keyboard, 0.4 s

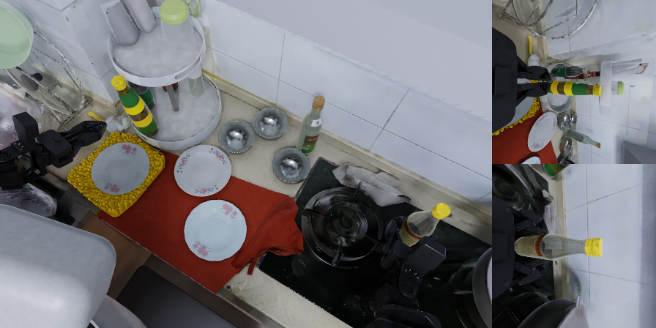R 424 862 241, 53 45 72, 81 0 -59, 61. L -392 823 512, 59 37 72, 77 0 -63, 0. Camera 974, 0 90 43, 100 0 0

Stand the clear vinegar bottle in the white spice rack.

R> a27 r46 w22 i1 q2 x40
